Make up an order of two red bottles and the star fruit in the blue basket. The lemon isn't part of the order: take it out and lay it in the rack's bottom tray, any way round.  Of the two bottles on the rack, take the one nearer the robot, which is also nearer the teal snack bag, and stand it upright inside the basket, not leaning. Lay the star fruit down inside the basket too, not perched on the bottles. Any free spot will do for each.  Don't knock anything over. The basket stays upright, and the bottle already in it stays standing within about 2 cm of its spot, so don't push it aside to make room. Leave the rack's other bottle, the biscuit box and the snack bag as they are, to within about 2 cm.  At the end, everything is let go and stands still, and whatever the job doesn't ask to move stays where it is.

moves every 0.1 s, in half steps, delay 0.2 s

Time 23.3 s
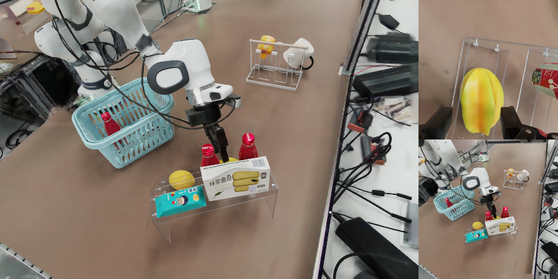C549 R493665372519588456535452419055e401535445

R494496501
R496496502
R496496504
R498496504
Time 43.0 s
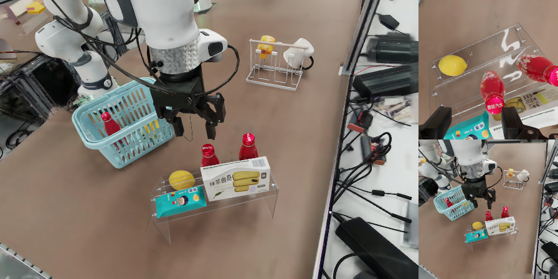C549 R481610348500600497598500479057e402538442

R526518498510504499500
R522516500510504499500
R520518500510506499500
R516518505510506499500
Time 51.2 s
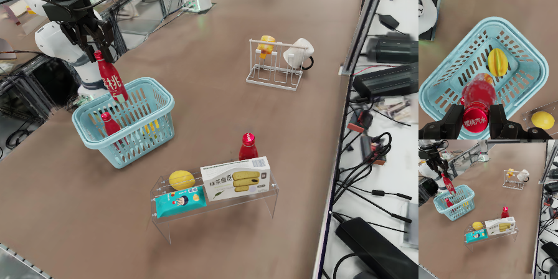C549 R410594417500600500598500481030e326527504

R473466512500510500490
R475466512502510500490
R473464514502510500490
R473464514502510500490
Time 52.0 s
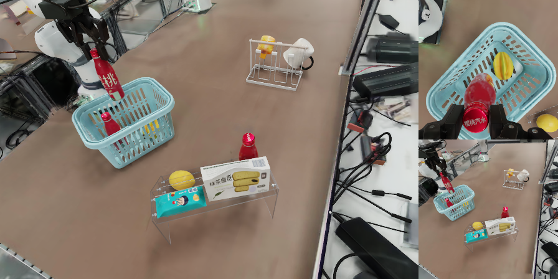C549 R406594421500600500598500481030e322530507

R486466501502510500490
R486466501502510500490
R490466499502508500490
R494472499
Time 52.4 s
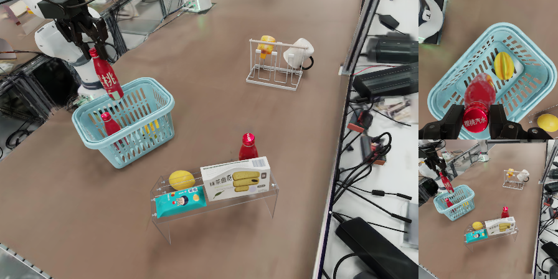C549 R405594421500600500598500479030e321531508

R498482498
R500494498
hold
R502506498
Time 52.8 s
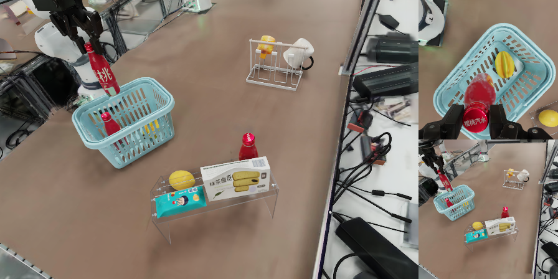C549 R404589421500600500597500477030e321531508

R504506500
R504504500
R504504500
R504502500
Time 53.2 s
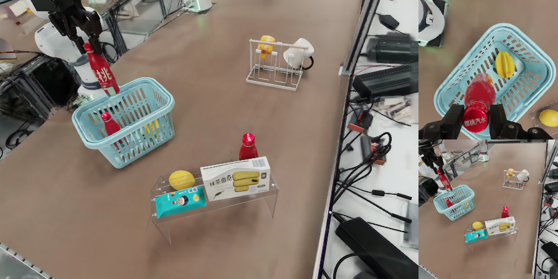C549 R404590421500600500597500477030e321531508

R504500500
hold
hold
hold
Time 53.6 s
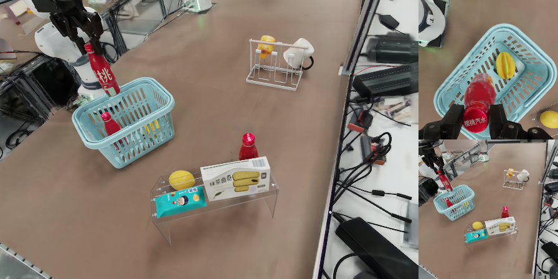C549 R404590421499600501597501477030e321531507

hold
R502508498
R502518498
R502542498
R502568498
R502592498
R502604500
R500608500
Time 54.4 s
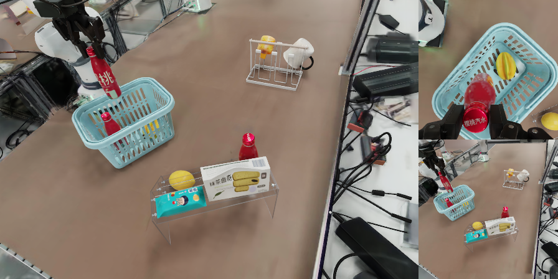C549 R404596421499600501597501477030e321531507

R500610500
R498610500
R498608500
R496608498e497500494
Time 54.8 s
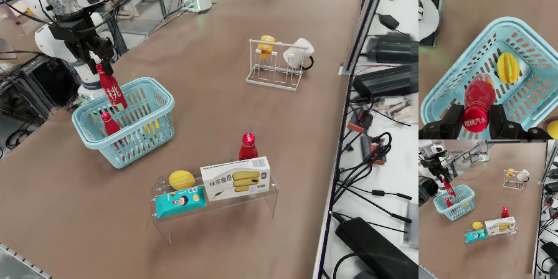C549 R404611421499600501598501478030e321531506

R496608498e503494490
R496608498
R500600502
R500594502
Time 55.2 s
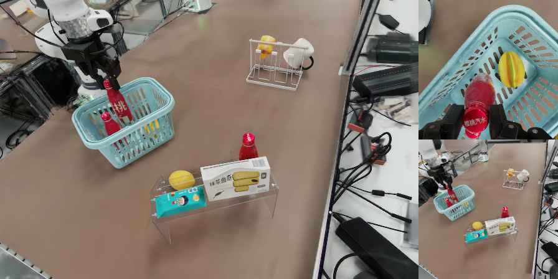C549 R404626420499600501597501478030e322529504

R500580502
R498570502
R498554500
R496546500
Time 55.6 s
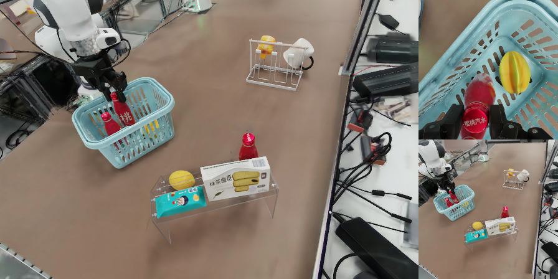C549 R404638421499600501598501478030e325527501

R496536500
R496530500
R496522500
R494518501e492504499
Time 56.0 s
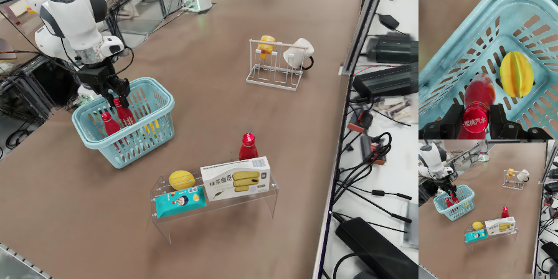C549 R405642420499600501598501478030e327525499

R494514501e488506501
R496512502
R499510506
R501510506
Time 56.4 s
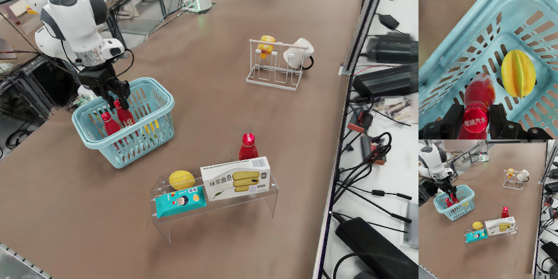C549 R404643420499600501597502478030e327525498

R499508506498500498521
R499506506498500498521
R499506506498500498521
R497504506500500498515
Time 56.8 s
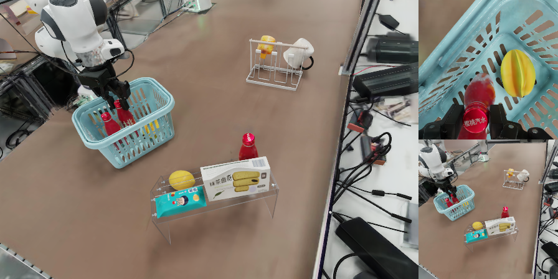C549 R404644420499600500597501477035e327525498

R496500504500500498508
hold
hold
hold
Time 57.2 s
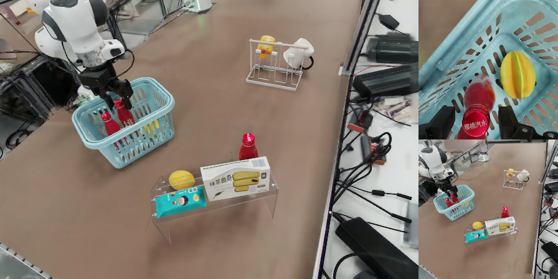C549 R404645421500600500597500477050e326525499

hold
R496502498
R496502498
R496502498
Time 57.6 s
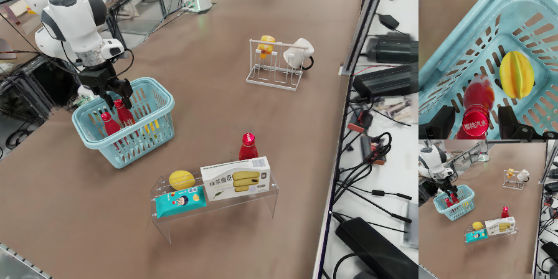C549 R404644421501600500597499477050e325526499

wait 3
R500496500
R500490500
R500474500
R500458500
R500430500500500502514
R502406502500498502514
R504394504502498500512
R507392509
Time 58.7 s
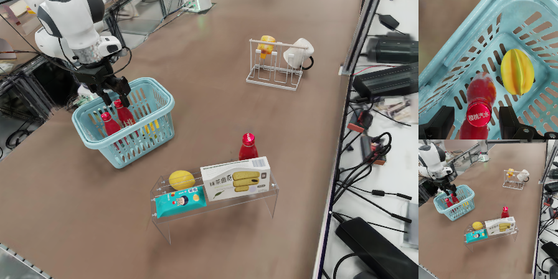C549 R403639420500600499597500477059e323528501

R511412515
R514432517
R514458519
R514474519506496499500
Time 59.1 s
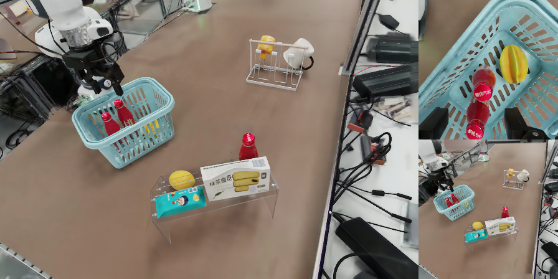C549 R402626418500600498597500476064e320531505

R514484519506496499500
R514488519506496499500
R514488519506496499500
R514488519506496499500
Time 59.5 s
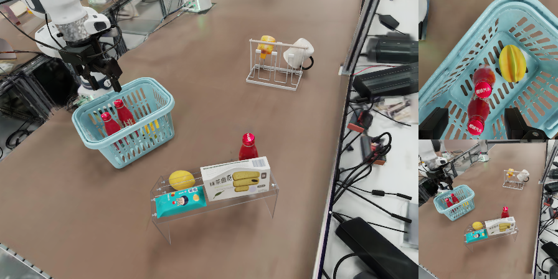C549 R402624418500600498597500476064e319532505

R513488513
R509492507
R504496502
hold
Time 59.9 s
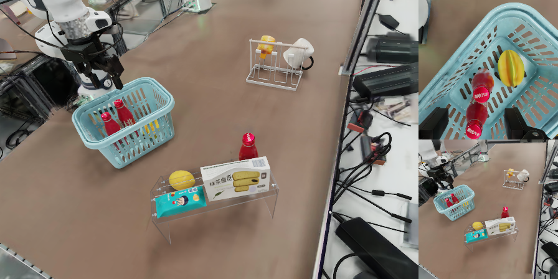C549 R404623421500600500597500477064e319532505

hold
hold
hold
hold
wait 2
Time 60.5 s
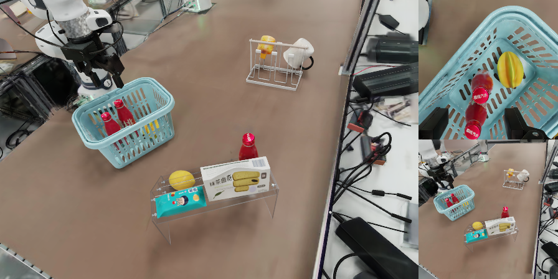C549 R404622421500600500597500478064e319532505

hold
hold
hold
hold
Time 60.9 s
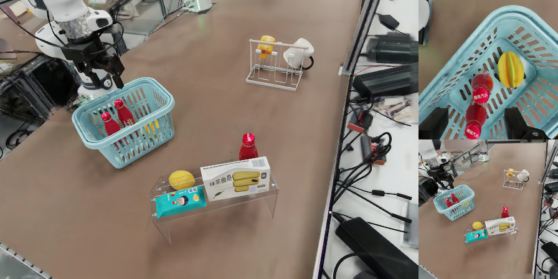C549 R404623421500600501597500478064e319531504

hold
hold
hold
hold
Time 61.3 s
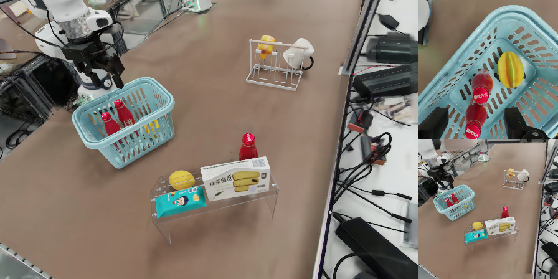C549 R404623421500600501597500478064e319531504

done
